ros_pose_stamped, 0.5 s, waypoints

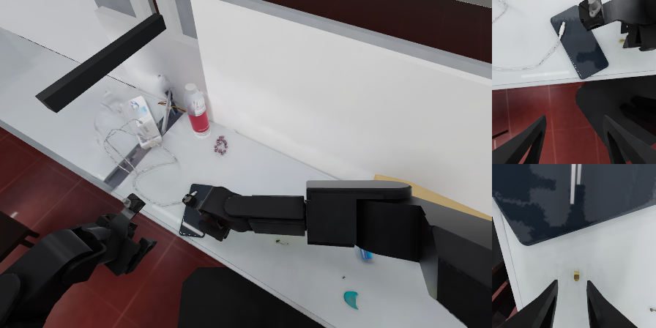R 371 85 30, -2 1 -100, 89 -45 -2, 30. L 321 255 145, 35 -24 -90, -57 -82 -1, 61. Base. Camera 217 26 655, 49 -1 -87, -1 -100 1
right_pose: {position: {x: 0.3714, y: 0.0853, z: 0.0302}, orientation: {x: -0.853, y: -0.522, z: 0.005, w: 0.007}}
right_gripper: {position: 0.0299}
left_pose: {position: {x: 0.3206, y: 0.2555, z: 0.1450}, orientation: {x: 0.931, y: -0.294, z: 0.209, w: 0.063}}
left_gripper: {position: 0.0606}
base: {forward: 0.0000, left: 0.0000, turn_left: 0.000}

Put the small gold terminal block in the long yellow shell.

right_pose: {position: {x: 0.3749, y: 0.0850, z: 0.0316}, orientation: {x: -0.852, y: -0.524, z: 0.002, w: 0.004}}
right_gripper: {position: 0.0310}
left_gripper: {position: 0.0603}
